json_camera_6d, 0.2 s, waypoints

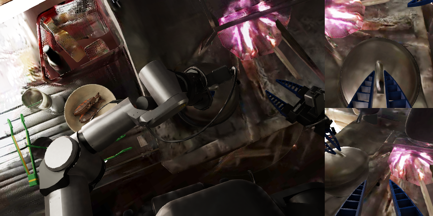R 351 -62 880, -66 -59 47, 71 -69 14, 46. L 148 -58 878, 53 -5 85, 39 90 -19, 18. Camera 1001, 0 -20 -98
{"right": {"position": [0.351, -0.062, 0.880], "rotation": [-0.238, -0.426, -0.873, 0.710, -0.690, 0.142], "gripper": 0.046}, "left": {"position": [0.148, -0.058, 0.878], "rotation": [0.752, -0.431, -0.499, 0.392, 0.901, -0.188], "gripper": 0.018}}

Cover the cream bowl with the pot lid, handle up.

{"right": {"position": [0.351, -0.062, 0.880], "rotation": [-0.239, -0.426, -0.873, 0.710, -0.690, 0.143], "gripper": 0.047}, "left": {"position": [0.148, -0.058, 0.878], "rotation": [0.751, -0.432, -0.499, 0.391, 0.900, -0.190], "gripper": 0.000}}
